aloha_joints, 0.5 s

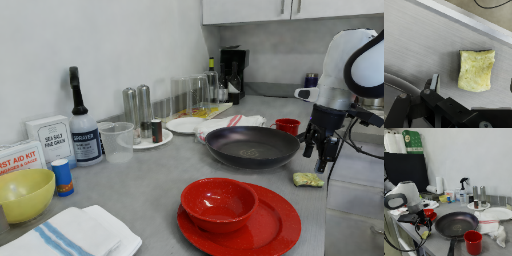R joints 49 0 -62 -153 10 160 -45, 443 -97 54, 14 4 -99, -40 92 -2, 85. Camera 425 593 367, 46 -83 -31, -88 -48 -2
[0.858, 0.000, -1.086, -2.663, 0.166, 2.797, -0.789, 1.00]

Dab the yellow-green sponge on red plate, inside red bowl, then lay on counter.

[0.614, -0.317, -0.939, -2.703, -0.293, 2.661, -0.468, 1.00]
